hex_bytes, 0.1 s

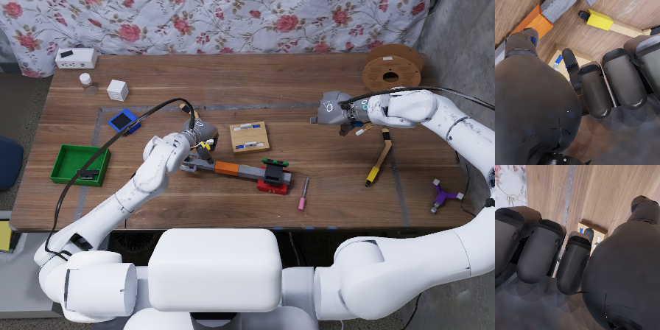R 242 997 702, 26 87 42, 83 3 -56, 58, tips -61 -129 237, -58 -198 237, -23 -145 131, -4 -146 130, 13 -153 123. L -115 1116 673, -2 100 -8, 3 8 100, 35, tips -61 150 218, -62 194 217, -29 158 121, -10 158 117, 5 162 110. Camera 1252, 0 87 50, 100 0 0

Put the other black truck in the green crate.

8008008008008008005B78008008008008008008008008008008008008008008007A37E48098067F581A994800800800800800800800800800800800800800800800
